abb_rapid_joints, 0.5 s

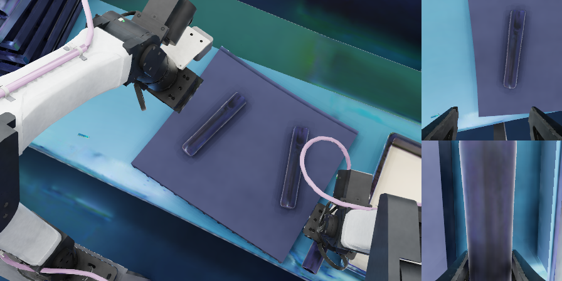R joints 11 119 37 1 4 16, 276 -188 60, 17 -4 -98, -9 -100 2, 31. L joints -7 95 64 -42 2 6, 354 181 258, 29 -7 -96, -23 -97 0, 57. Camera 65 -25 959, 30 14 -94, 43 -90 0
T_ROB_R: MoveAbsJ [11.0,118.5,36.7,1.0,4.0,15.5], vmax, fine, tool0;
T_ROB_R: g_MoveTo 30.9;
T_ROB_L: MoveAbsJ [-7.4,95.3,64.5,-42.0,1.8,5.8], vmax, fine, tool0;
T_ROB_L: g_MoveTo 57.1;

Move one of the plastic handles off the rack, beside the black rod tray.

T_ROB_R: MoveAbsJ [10.9,124.0,36.8,7.9,2.7,14.6], vmax, fine, tool0;
T_ROB_R: g_MoveTo 20.3;
T_ROB_L: MoveAbsJ [-11.5,110.0,66.7,-33.2,0.9,4.8], vmax, fine, tool0;
T_ROB_L: g_MoveTo 56.4;
